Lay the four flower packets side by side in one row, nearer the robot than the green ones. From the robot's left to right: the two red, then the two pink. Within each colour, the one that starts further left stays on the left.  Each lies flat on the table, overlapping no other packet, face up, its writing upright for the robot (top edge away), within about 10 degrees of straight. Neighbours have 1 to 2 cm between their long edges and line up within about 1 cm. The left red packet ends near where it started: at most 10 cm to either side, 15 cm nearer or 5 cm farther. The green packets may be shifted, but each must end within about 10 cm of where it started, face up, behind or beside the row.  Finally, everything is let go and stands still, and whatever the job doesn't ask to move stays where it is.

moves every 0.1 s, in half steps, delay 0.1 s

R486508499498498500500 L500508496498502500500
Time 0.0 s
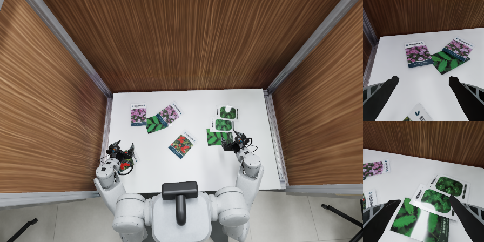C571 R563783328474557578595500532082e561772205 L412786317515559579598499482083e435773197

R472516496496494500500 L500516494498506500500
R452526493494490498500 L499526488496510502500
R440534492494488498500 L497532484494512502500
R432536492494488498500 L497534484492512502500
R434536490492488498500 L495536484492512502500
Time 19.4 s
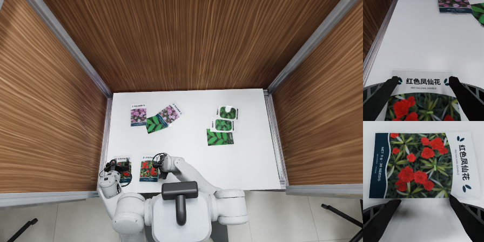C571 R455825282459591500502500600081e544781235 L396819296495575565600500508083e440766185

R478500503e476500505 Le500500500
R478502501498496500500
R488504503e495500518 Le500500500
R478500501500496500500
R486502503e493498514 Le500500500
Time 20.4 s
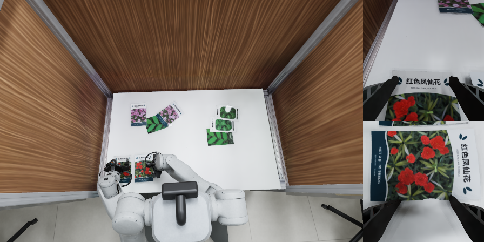C571 R446825283459591498496501600081e537780241 L396819296495575565600500508083e440766185

R490502501
R492502500
hold
R504478500
R508456500
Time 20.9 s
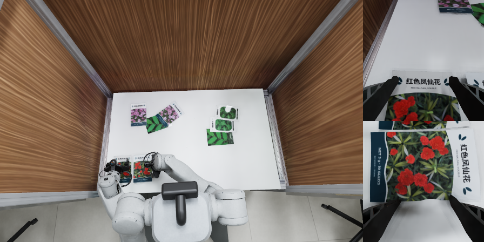C571 R445824282460592497496501600081e537780242 L396819296495575565600500508083e440766185

R504466506e500500508
R500490504e494500494
hold
hold
hold
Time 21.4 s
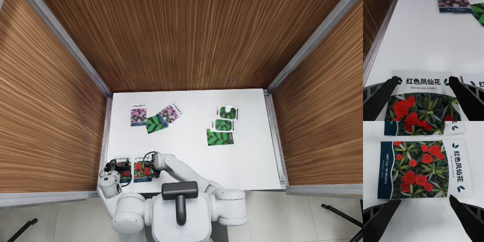C571 R446819283460591498495500600081e537780244 L396819296495575565600500508083e439767186

hold
R505496516500502502500 L503496514500502500500
R510494533500506502500 L506494528498506500500
R517490553500510502500 L511488549498512502500
R520488565500512504500 L512486559500514502500
R524490574500512504500 L514486565500514502495
R524492572500512502500 L514488565498514500495
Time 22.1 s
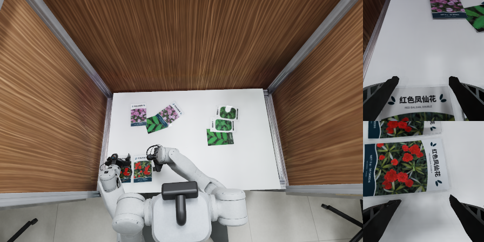C571 R450817296456590500503501600082e537779248 L399817307500577564600500500081e431769192

R524492572500514502500 L514486567500514500500
R522490569500514504500 L512486567500514502500
R522492571500512504500 L514490565500516502500
R522494573500512504500 L512490567500516502500
R522496573500514504500 L512492565498514502500
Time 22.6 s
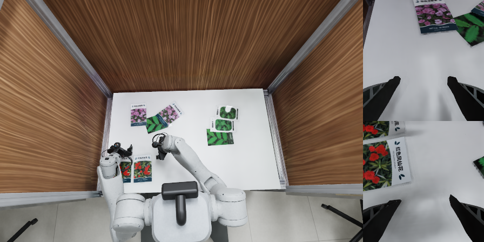C571 R455815314454589505514502599082e536778254 L403815322509578562599499487078e420772206

R522496571500514504500 L512490567498514502500
R522496571500512504500 L512490567500514502500
R522498571500512504500 L510492565500514502500e476502567
R522498571500514504500 L512494565500514502500
R522500571502514504500 L512494567500514502500
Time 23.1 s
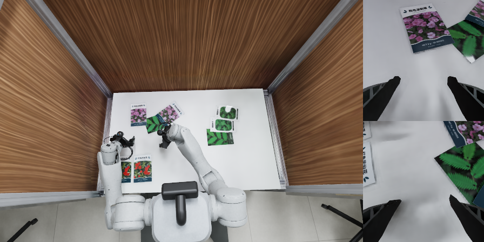C571 R461814332452587510525503597082e534775260 L407815337516579559597499475078e412772221

R522500571502512504500 L512494567500514502495
R522502569500512504500e500484536 L510496567500514502495
R524502572500514504500e500482538 L512496567498514502500
R526506572500514502500 L510498565498514502500
R522506569500512504500 L510496567500514502500
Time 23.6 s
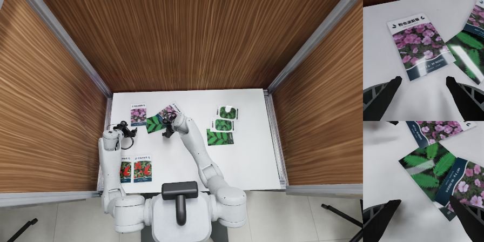C571 R467815350450585517536503593082e533771268 L411816353524580555593498462074e408769239

R520504569500512504500 L510500565500512502500
R524506572500514504500 L510500567500512502500
R522506569502514504500 L512500565500514502500
R520508563502512504500 L512500561500512502500
R515508551500510504500 L511500553500510502500e518480561
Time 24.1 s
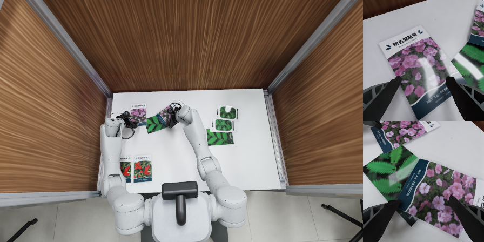C571 R472817367449583523546503589082e530766276 L414818368529581551588499452074e408764255

R513506543500508502500 L509500543500508502500
R507502524 L508496527
R505500518500504502500 L505498520500504500500
R505502522 L505502520
R507502522500504500500 L505500520500504500500
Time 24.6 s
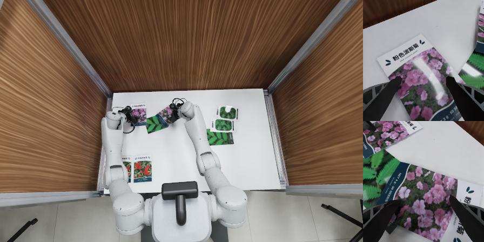C571 R474818374449582525550504587082e529762281 L416819374531582549585499448074e410760264

R505502518 L505500518
R503502514500502502500 L501500514500504502500
R503500512 L503500512
R503500510 L501498510
R503500510500504500500 L501500510
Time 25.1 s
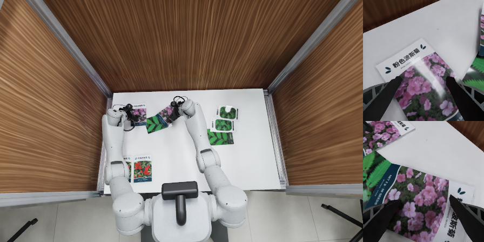C571 R475819378449582526551504586082e529759284 L417819377532582548584499445074e412758269

R503500510 L501500510500502500500
R501500510 L501500510
R502500508 L500498508
L500498504
hold
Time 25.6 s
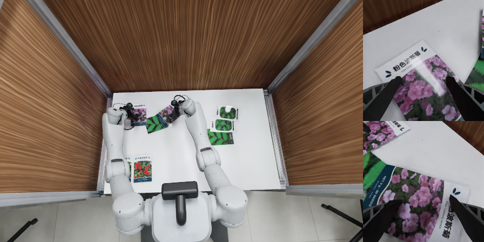C571 R476819379450582527553504585082e529758285 L417819379533582547583499445074e412756271

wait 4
R500512496 L500504500500508502500
R500524492 L500510498500514502500
R503528486 L498514498500518500500
R503524484 L496518496500522500500
R502516492 L494518498498518500500
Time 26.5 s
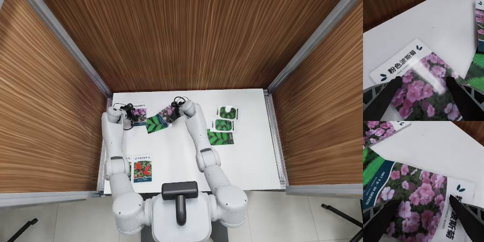C571 R476823378450582527553504585082e529759284 L418822378537582544576500435074e413753274

R502510498 L498516500498514500500
R502510496 L500512502500508500500
R504510496 L498514498
R504510496 L501514488498498502500
R504510494 L503512480496494502500
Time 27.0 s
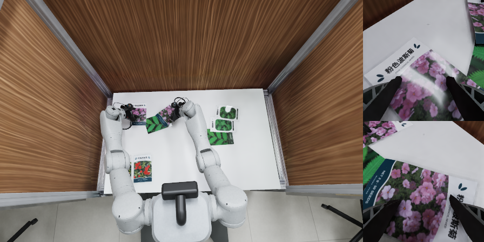C571 R476823378449581528553504585082e529759283 L418823379541581541570500429074e414749278

R504510494 L508514468496492500500
R504510494 L508516462498492500500
R504508494 L513516455498488500500
R504508494 L517516449496486500500
R504508494 L521516447496486500500
